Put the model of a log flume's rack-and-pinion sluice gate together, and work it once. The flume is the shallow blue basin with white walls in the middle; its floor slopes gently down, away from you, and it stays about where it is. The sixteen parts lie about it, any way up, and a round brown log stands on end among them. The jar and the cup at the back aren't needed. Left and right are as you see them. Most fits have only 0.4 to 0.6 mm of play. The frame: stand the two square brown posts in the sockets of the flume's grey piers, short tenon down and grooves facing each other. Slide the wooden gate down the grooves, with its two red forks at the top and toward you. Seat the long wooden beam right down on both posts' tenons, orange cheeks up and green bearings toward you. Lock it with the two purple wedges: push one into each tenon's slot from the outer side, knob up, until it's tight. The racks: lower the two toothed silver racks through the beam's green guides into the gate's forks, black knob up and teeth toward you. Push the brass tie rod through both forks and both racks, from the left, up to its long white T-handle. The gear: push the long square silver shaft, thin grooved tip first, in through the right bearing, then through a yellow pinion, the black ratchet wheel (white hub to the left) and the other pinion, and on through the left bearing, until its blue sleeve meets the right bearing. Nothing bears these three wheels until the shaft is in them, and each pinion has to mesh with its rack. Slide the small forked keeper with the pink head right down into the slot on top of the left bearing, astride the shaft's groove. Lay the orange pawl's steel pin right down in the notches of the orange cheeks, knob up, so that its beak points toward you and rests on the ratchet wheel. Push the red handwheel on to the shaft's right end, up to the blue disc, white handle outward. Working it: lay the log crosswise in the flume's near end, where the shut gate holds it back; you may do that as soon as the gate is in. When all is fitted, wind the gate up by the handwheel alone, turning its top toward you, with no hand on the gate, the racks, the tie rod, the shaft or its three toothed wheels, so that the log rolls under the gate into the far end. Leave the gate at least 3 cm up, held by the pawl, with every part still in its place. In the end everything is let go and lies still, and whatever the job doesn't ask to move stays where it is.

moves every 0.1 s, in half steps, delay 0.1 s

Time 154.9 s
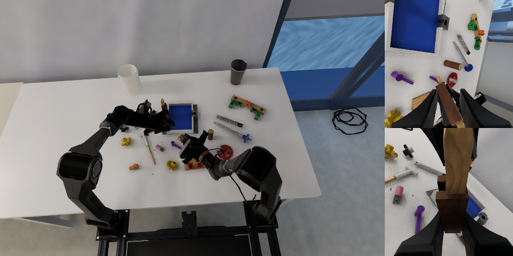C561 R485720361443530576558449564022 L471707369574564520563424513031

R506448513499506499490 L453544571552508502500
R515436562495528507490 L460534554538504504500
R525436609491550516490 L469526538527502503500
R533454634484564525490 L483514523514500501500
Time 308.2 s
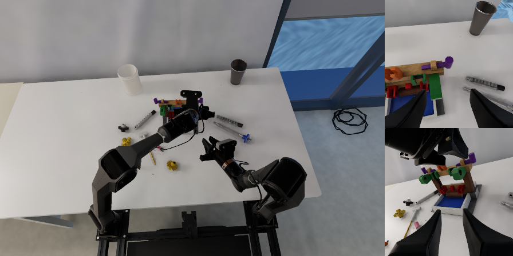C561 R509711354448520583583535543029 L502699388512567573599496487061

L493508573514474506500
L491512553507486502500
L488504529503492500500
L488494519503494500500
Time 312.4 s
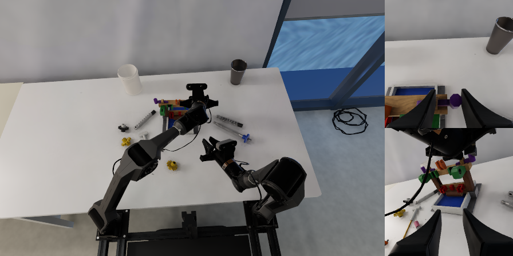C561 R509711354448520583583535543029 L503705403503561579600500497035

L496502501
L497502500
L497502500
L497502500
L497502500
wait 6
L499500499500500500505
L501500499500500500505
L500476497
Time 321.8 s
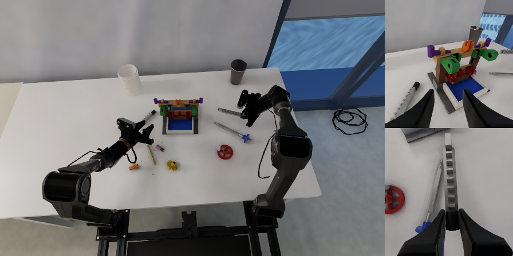C561 R552714385465591522532489594018 L444707370552530580586486450040

R495458464514474480490 L476492455488512471500
R492462461513470475490 L476496449482514471500
R489460464514464471490 L480500451482512473500
R485462471514462471490 L491502457484510479500
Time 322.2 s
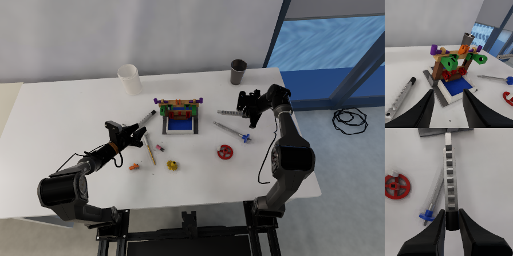C561 R551705380473593526515478596018 L439705364560527575580470447040

R481468482513462470490 L500504470490506485500
R479470489515462468490 L502504482495502491500
R476470497515462468490 L503504489495502494500
R476470503517462468490 L503504492
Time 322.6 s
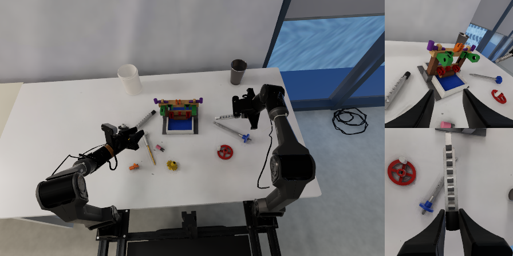C561 R547699376483595528491470595018 L439705361563527573577466446040

R470470508517464468490 L503502492
R468470512517464468490 L502502493
R465470515517462468490 L503502495
R462470518519462470490 L502502496
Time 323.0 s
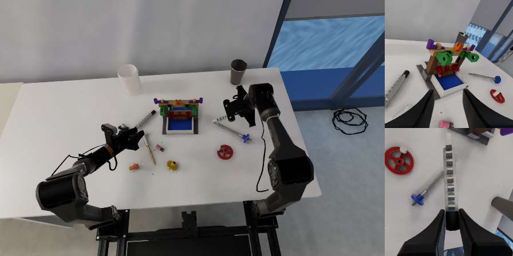C561 R543695377491594533470466589018 L439705361563527572577464446040

R458468519519462470490 L502502496
R455466521519462470490
R451464523520464471490
R446468524519464470490
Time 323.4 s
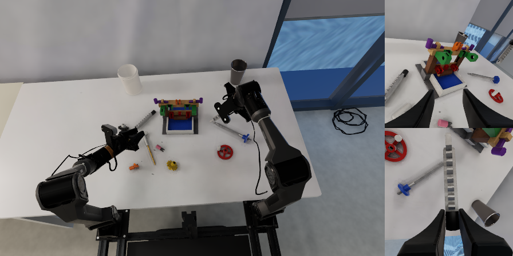C561 R535687380498590543445463575018 L439705360564527572576463447040

R441472523520464469490
R436472525520464469490
R432468523522464470490
R428466524524464470490
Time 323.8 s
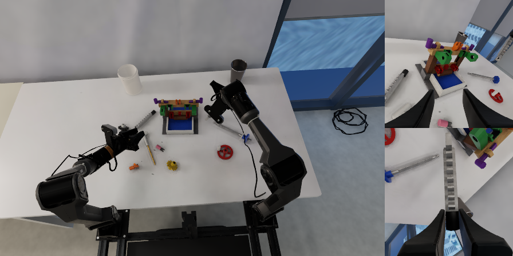C561 R526681383502585553428465560018 L439705360564527572576463447040

R425464524524466470490
R422464524524466470490
R442476519518476478490
R442478516518478478490
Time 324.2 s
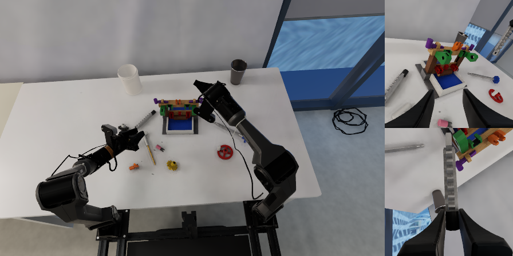C561 R514674385503577564414469541018 L439705360564527572576463446040

R434476516520476477490
R440480516517478480490
R431480516520478480490
R424480517521478479490
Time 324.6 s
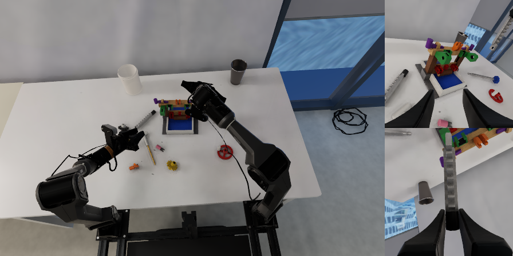C561 R503669387501569572407474527018 L439705360564527572576463446040

R428482518520480480490
R422488521520480480490
R418492525521480479490
R413496526523482477490
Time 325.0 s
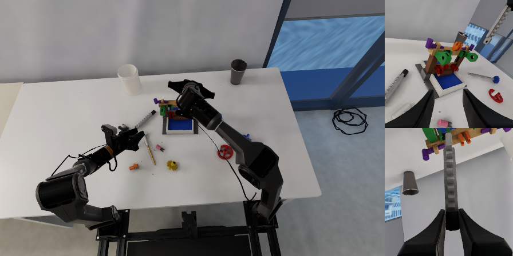C561 R493665389500562579403479516018 L439705360564527572576463446040

R409508530521482479490
R407518531521484479490
R412524533518486478490
R432520526515488484490
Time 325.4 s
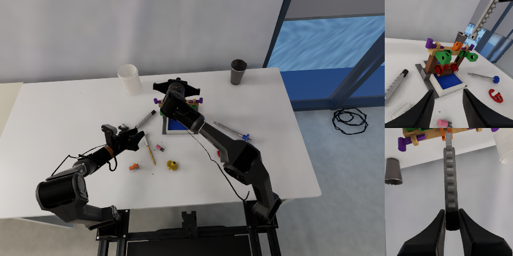C561 R480666393499554584401488507018 L439705360564527572576463446040

R447528518511490485490
R458532513509492489490
R461534513509492489490
R462532512509492492490
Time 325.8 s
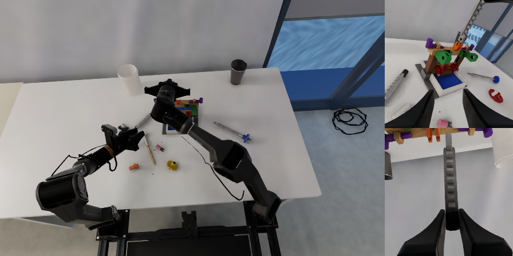C561 R472670395500550587400494503018 L439705360564527572576463446040

R465530509507494493490
R468528507505494493490
R476528506503494495490
R481524506503494497490
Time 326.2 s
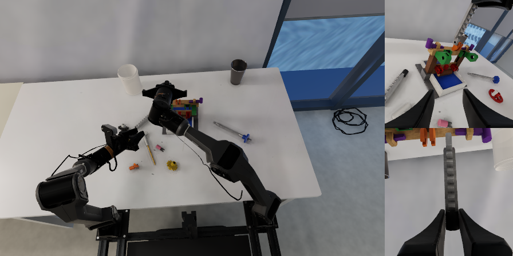C561 R470674396500548588400497502018 L439705360564527572576463446040

R486522505503496497490
R486524502
R487520503
R486516502503494497490
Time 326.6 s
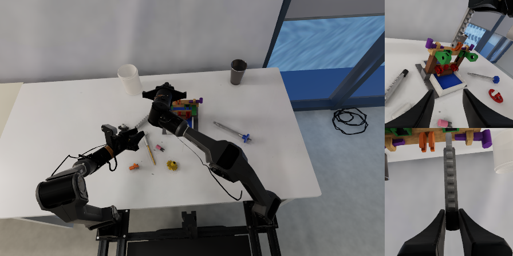C561 R469677396501548588400498502018 L439705360564527572576463446040

R486510502503494497490
R486508502503494497490
R487504501503496497490
R487504501503496497490
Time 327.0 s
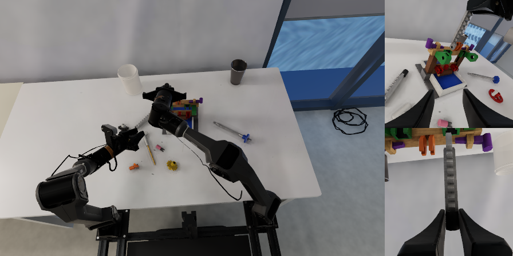C561 R469678397501548588400498502018 L439705360564527572576463446040

R489506502
R491506502
R494506502
hold
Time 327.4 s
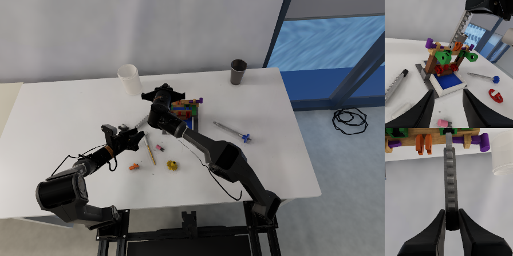C561 R468679397500547588400499500018 L439705360564527572576463446040

hold
hold
R500496500
hold
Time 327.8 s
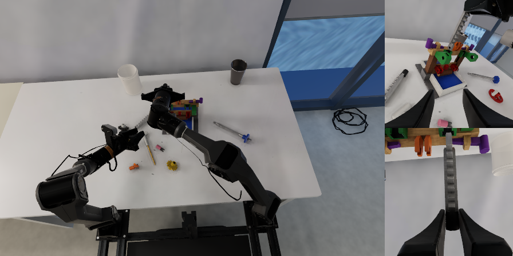C561 R467679397500547588400499500018 L439705360564527572576463446040

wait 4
R501500499
R503502497
R503504497
R504506499
R501504499
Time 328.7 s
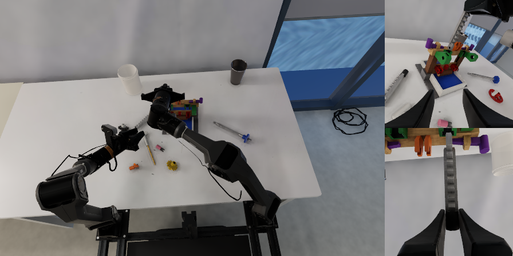C561 R467680397500547588400499500018 L439705360564527572576463446040

R501504499
R501504499
R501508499
R501506499
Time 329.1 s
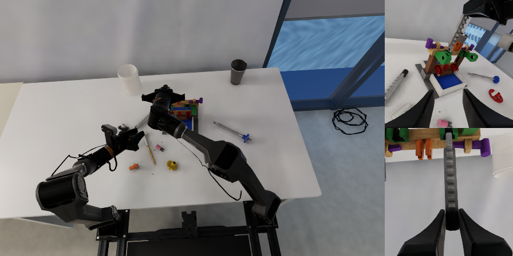C561 R468681397500547588400500501018 L439705360564527572576463446040

R501504499
R501502499
R501504499
R501508501
